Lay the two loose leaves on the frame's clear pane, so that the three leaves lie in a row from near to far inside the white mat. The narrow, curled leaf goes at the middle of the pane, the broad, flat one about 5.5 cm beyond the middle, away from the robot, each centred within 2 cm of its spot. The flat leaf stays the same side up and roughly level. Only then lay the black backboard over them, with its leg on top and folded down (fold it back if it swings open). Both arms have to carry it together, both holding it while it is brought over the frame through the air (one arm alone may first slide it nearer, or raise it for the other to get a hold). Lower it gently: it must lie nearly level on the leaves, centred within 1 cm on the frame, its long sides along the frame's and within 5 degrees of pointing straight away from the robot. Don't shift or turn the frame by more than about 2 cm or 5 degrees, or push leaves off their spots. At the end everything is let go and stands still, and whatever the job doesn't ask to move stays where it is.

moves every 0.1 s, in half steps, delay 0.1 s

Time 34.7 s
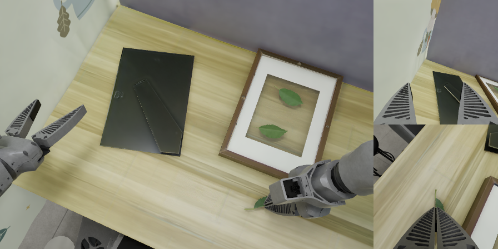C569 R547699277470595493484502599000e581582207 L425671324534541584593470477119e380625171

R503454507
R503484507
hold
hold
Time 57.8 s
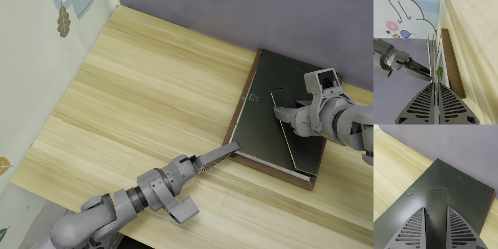C569 R561689334487587548597500526049e580604215 L526691309585508553492600497007e385664222

L498504505
L498504505
L498502505
L497502503
L497502503
L497502503500500500514
L497502503500500500510
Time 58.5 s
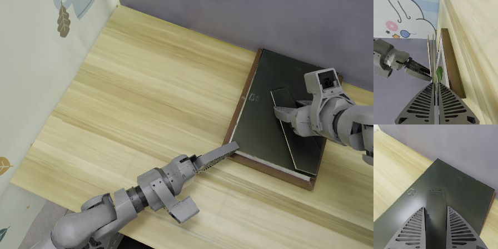C569 R561689334487587548597500526049e580604215 L526692310584508553492600498009e385664222

L500500500500500500505
hold
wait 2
L495498493500502500505
L487498490500500500505
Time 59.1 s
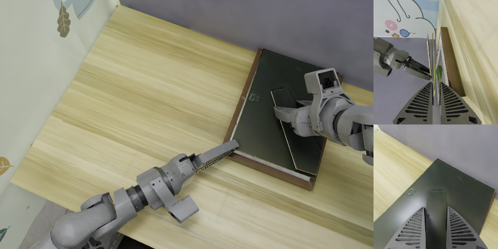C569 R561689334487587548597500526049e579604215 L525692310584508553492600498017e384664222

L467496477498500501510
L448490467497500499508
R500502500500502500490 L444482463497502499517
L454478463500502500515
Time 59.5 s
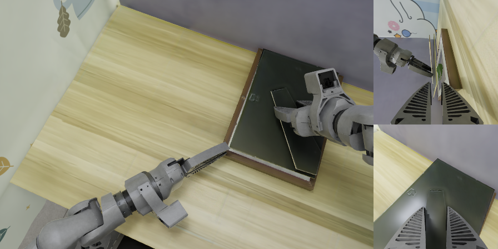C569 R561689334487587548597500526049e579604215 L518689307584508554492600498029e378661218

R498502501 L463478468500502500508
L469482476
L482490483
R498504501 L488492486
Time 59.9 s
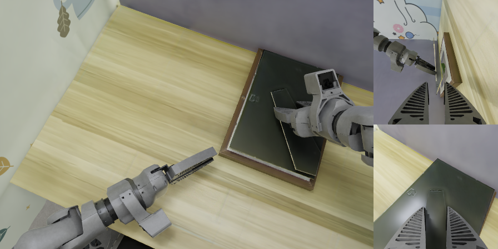C569 R561690334487587548597500525049e579604215 L511685302584508553492600498039e371657213

R498508501 L486490486
R498510501499502498490 L486490486
R501508502 L488492487
R497506499 L492494490
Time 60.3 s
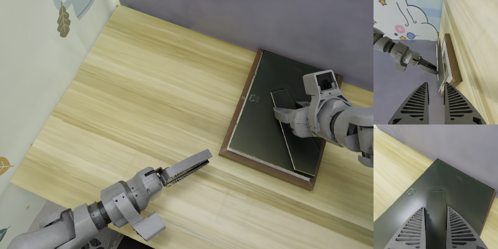C569 R561691334488587548597500525049e579605216 L508683300584508553492600498039e368655211

R501508497 L497498493
R501512497 L500500496
R500510500
R501508502
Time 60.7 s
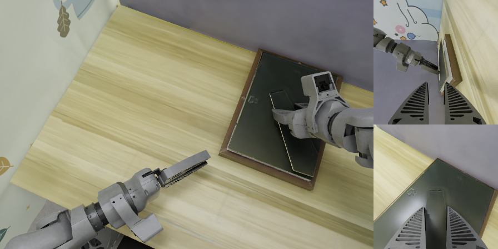C569 R561693334488587548597500525049e579605216 L507683300584508553492600498039e367654211

R503508501
R503506501
R503504501
R503502501
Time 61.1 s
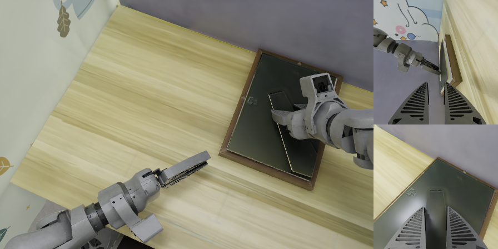C569 R561694334488587548597500525049e579606216 L507683299585508553492600498039e367654211

R503502501
R503502501
R504502500
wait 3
R502502499500500500504
hold
hold
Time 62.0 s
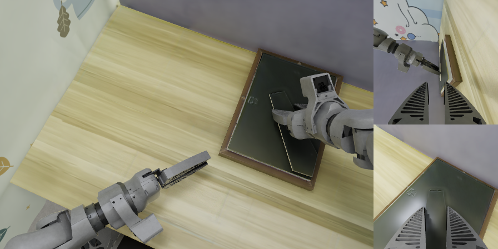C569 R561694334488587548597500525049e579606216 L507683299585508553492600498039e367654211

hold
hold
R501496497498500501519
R500494496498500501519
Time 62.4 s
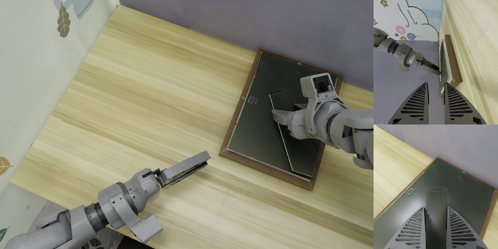C569 R561694334488587548597500525052e579606215 L507683299585508553492600498039e367654211

R503474486500500500517
R503456477500500500507
R517430467
R524414460
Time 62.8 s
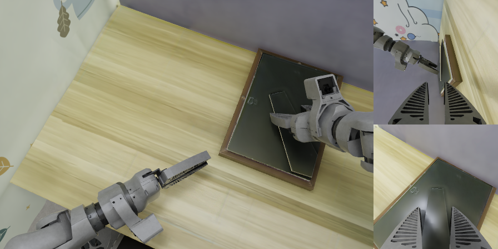C569 R562689330488587547597500525071e580604213 L507683299585508553492600498039e367654211

R523426467
R519446477
R506470489
R501486497
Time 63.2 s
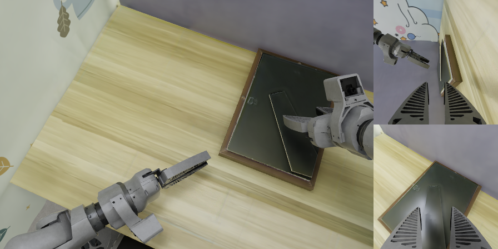C569 R566678324488587547597500524071e581599207 L507683299585508553492600498039e367654211

R498492501
R498492501
R498494501
R498494501
R500496500
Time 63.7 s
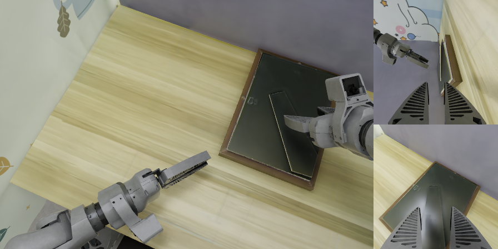C569 R566677324488587548597500524071e581599206 L507683299585508553492600498039e367654211

hold
hold
hold
hold
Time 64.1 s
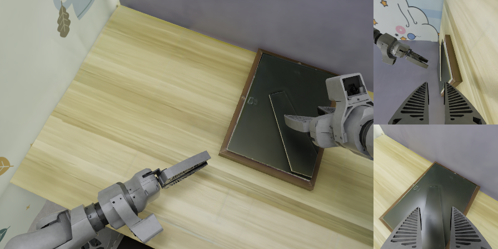C569 R566676324488587548597500524071e581599206 L507683299585508553492600498039e367654211

hold
hold
hold
hold
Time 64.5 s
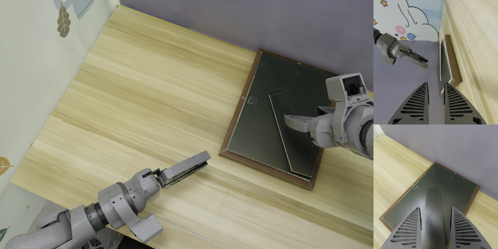C569 R566676324488587548597500524071e581599206 L507683299585508553492600498039e367654211

hold
hold
hold
hold
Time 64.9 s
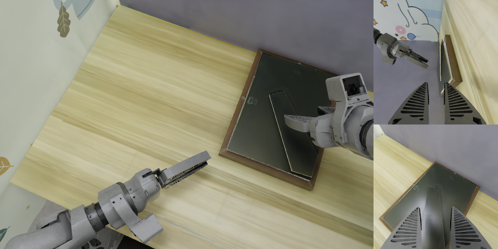C569 R566676324488587548597500524071e581599206 L507683299585508553492600498039e367654211

done
